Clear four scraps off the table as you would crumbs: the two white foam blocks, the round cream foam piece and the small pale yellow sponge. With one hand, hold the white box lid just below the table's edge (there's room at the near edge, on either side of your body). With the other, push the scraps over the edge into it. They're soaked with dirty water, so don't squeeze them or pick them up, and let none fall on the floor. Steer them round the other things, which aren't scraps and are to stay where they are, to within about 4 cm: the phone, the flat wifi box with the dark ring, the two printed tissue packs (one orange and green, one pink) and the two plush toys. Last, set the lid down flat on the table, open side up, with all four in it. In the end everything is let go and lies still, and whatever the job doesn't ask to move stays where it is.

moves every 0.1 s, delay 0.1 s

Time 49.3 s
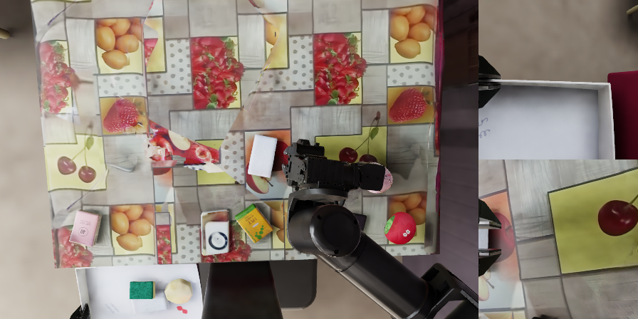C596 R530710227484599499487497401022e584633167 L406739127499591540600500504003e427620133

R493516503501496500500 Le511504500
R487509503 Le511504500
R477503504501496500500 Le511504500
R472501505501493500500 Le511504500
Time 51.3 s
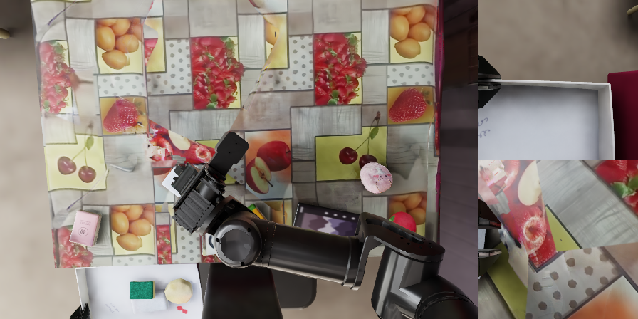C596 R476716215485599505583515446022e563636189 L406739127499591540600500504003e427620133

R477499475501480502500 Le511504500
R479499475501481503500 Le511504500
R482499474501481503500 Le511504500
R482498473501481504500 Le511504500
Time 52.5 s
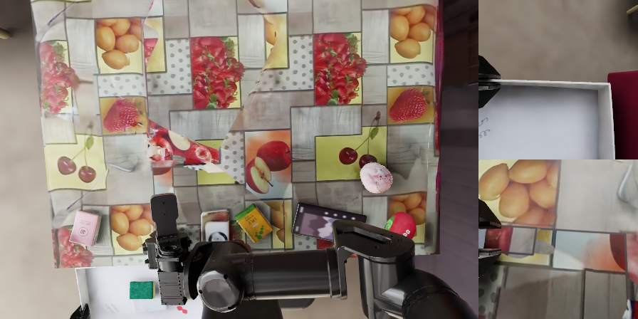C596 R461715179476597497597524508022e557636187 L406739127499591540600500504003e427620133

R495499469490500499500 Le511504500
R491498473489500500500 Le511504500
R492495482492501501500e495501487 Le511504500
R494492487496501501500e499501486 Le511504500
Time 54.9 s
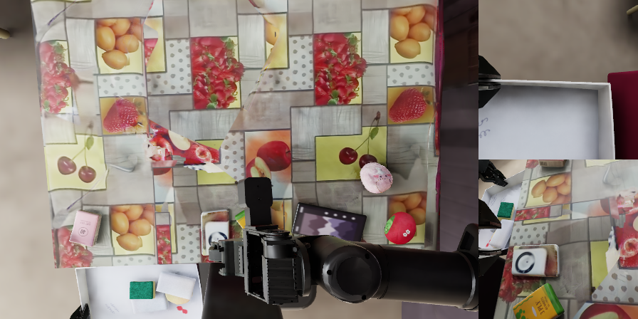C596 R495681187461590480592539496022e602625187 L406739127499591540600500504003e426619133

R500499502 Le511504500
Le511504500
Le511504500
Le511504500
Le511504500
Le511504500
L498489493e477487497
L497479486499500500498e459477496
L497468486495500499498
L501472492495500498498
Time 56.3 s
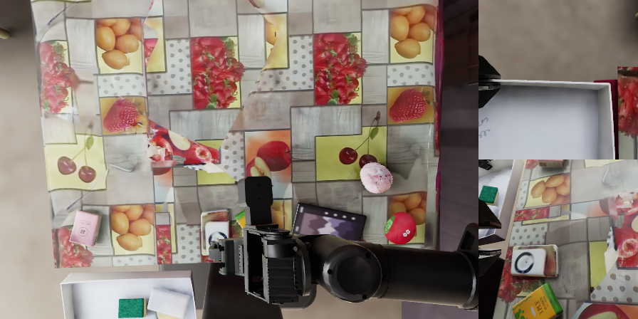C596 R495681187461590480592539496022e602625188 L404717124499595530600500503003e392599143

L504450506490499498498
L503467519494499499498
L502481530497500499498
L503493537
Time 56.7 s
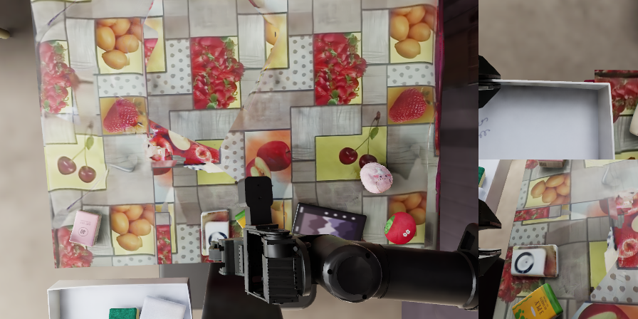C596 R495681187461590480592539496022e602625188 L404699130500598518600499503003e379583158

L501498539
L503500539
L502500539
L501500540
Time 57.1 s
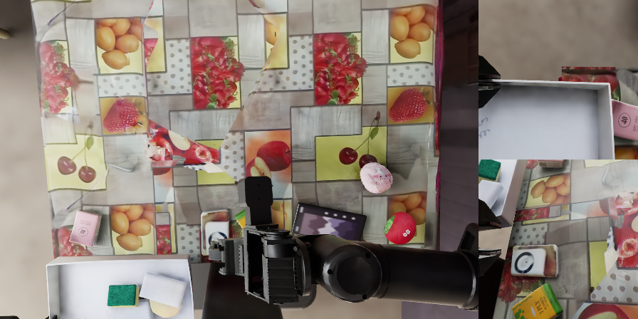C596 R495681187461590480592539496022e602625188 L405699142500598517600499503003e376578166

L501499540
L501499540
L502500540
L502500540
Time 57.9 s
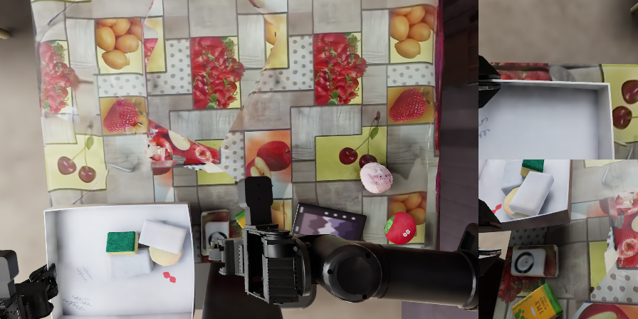C596 R495681187461590480592539496022e602625188 L405699171500599517600499504003e373569177

L501499541
L502499540
L503499541
L506499540
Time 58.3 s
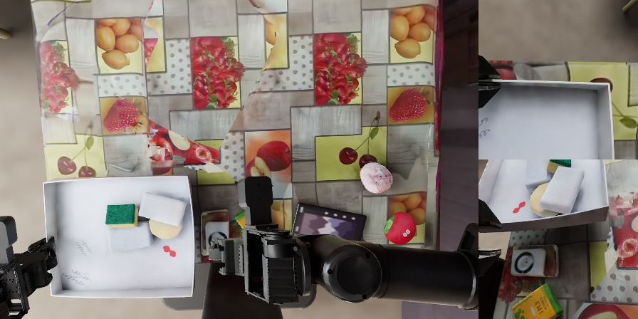C596 R495681187461590480592539496022e602625188 L405699187500599517600499504003e373566180

L508498540
L512498539
L516499538
L520499536
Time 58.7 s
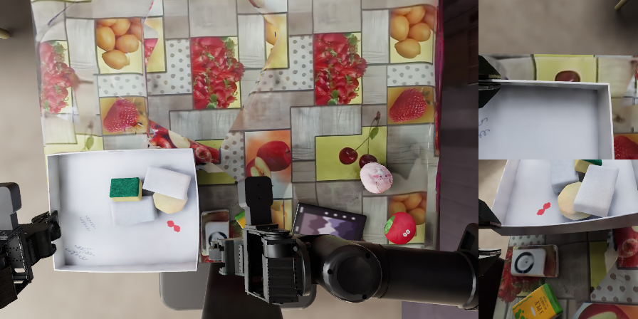C596 R495681187461590480592539496022e602625188 L408699200500599517600499504003e373567181

L521498535
L523498535
L523499535
L522499534
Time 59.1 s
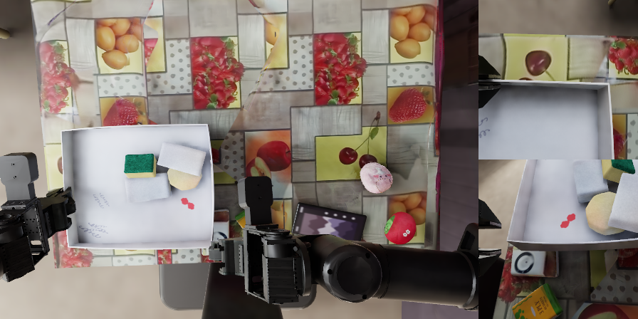C596 R495681187461590480592539496022e602625188 L418699213500599517600499503003e374574181

L520498534
L521498534
L521498535
L521502534e511534498
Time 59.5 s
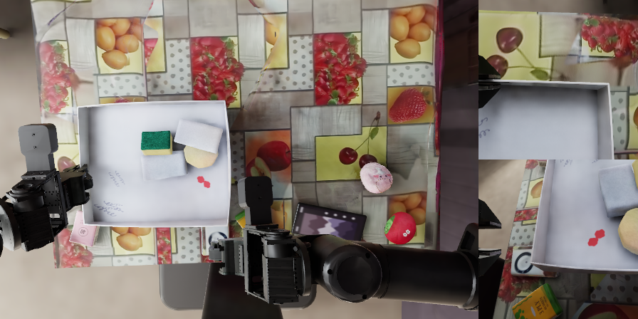C596 R495681187461590480592539496022e602625188 L426699225500599517600499503003e377584181

L518505532e513535499
L511505519
L506510512
L505514510
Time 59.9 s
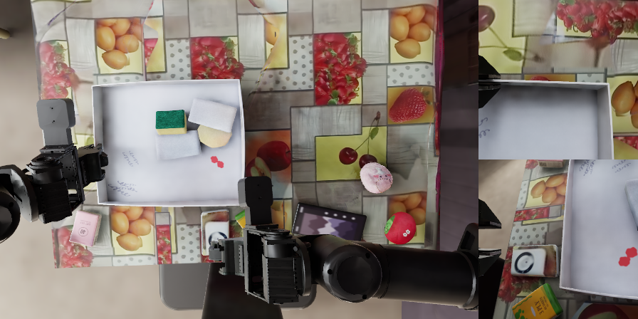C596 R495681187461590480592539496022e602625188 L431702234501598518600499503003e380595181

L505514508
L503512506
L502507504
L501506502
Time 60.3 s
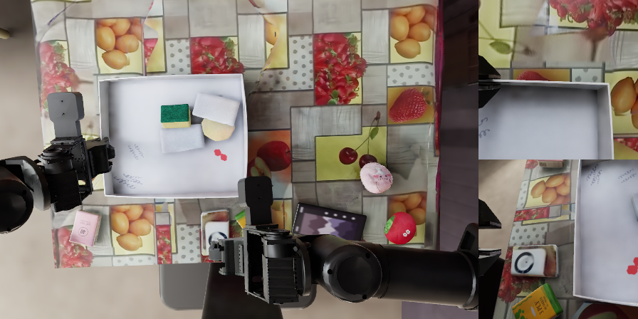C596 R495681187461590480592539496022e602625188 L433707236501598518600499503003e383600182

L501506502
L501507501
L501507501
L500507501
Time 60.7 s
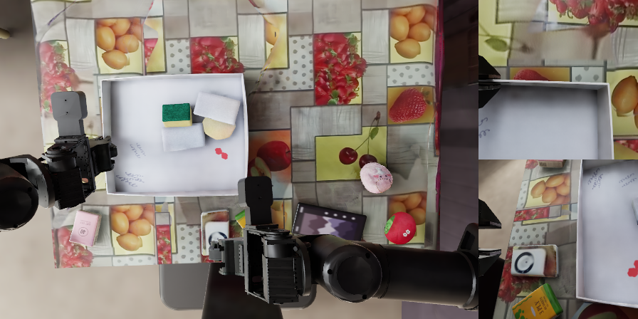C596 R495681187461590480592539496022e602625188 L433710236501598518600499504003e384602182

L500507501
L500504501
hold
hold
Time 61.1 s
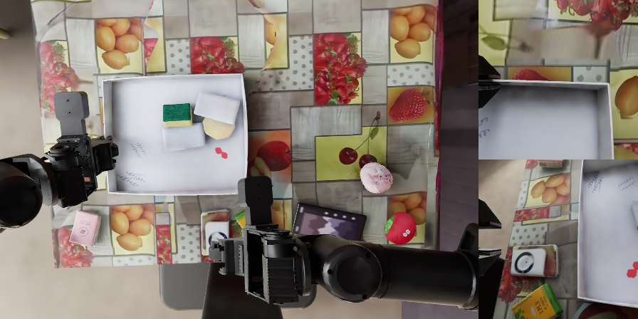C596 R495681187461590480592539496022e602625188 L433711236500598518600499504003e385603182

hold
L500499500500500500528
L500500500500500500528
L500500500500500500521
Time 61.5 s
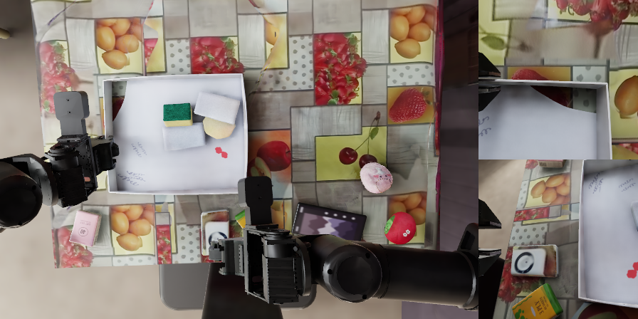C596 R495681187461590480592539496022e602625188 L433711237501598518600499503016e385603182

L500500500500500500506
hold
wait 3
L500491498
L500482497
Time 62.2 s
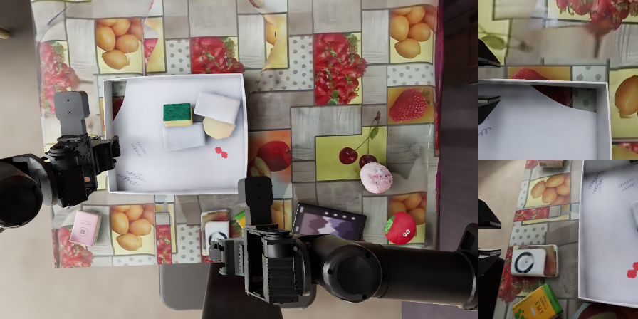C596 R495681187461590480592539496022e602625188 L433710236501598518600498504029e384601182

L499469495
L500460492
L500459492
L500463492
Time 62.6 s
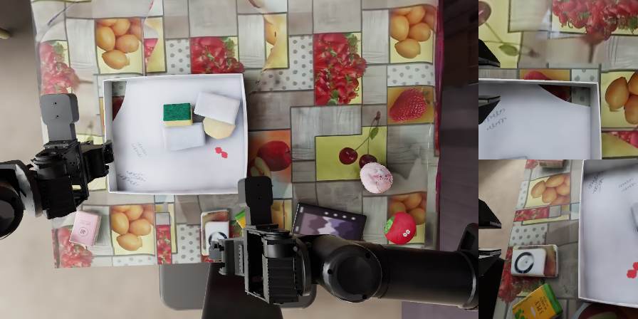C596 R495681187461590480592539496022e602625188 L433696234501598518600499504029e380593182

L500479495
L500494498
L500500498
L499500498
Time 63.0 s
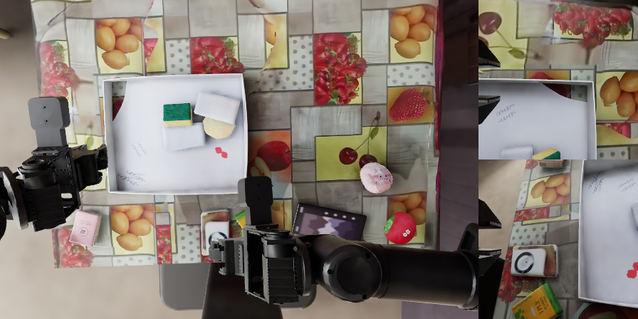C596 R495681187461590480592539496022e602625188 L433690233501598519600499503029e377587182

L499500498
hold
hold
hold
hold
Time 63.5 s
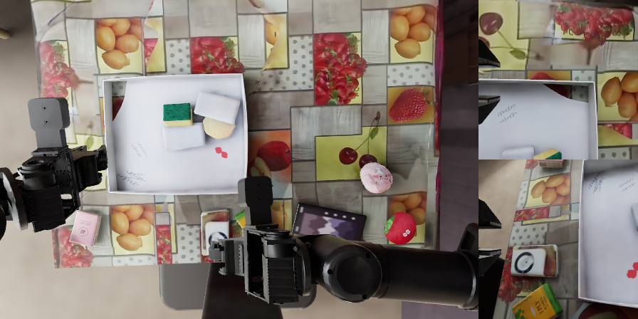C596 R495681187461590480592539496022e602625188 L433690233501598518600499503029e377587182

hold
hold
hold
hold
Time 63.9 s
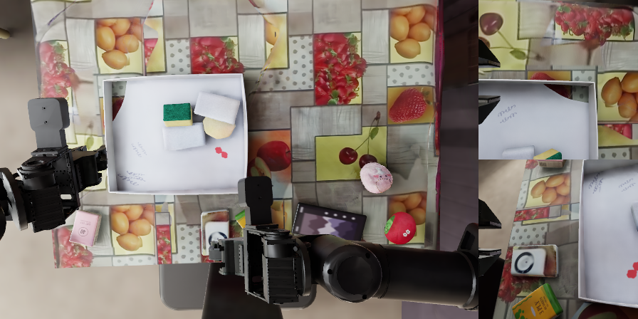C596 R495681187461590480592539496022e602625188 L433690233501598518600499503029e377587182

hold
hold
hold
hold
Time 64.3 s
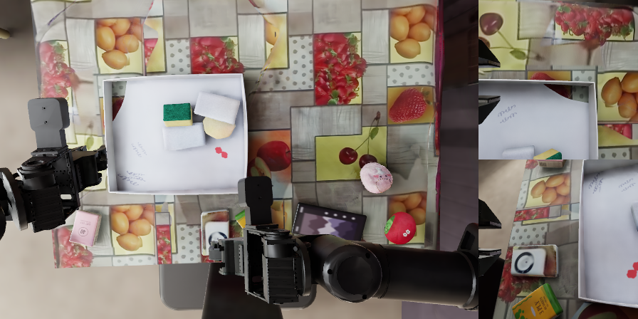C596 R495681187461590480592539496022e602625188 L433690233501598518600499503029e377587182

hold
hold
hold
hold
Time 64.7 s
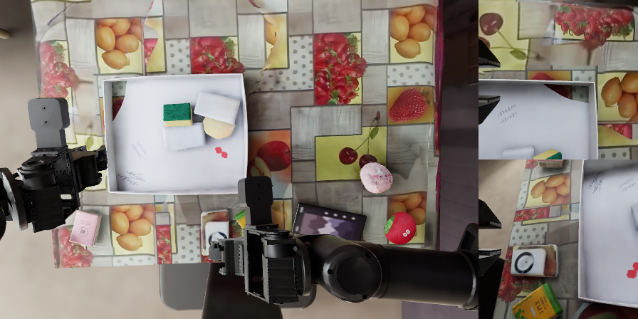C596 R495681187461590480592539496022e602625188 L433690233501598518600499503029e377587182

done
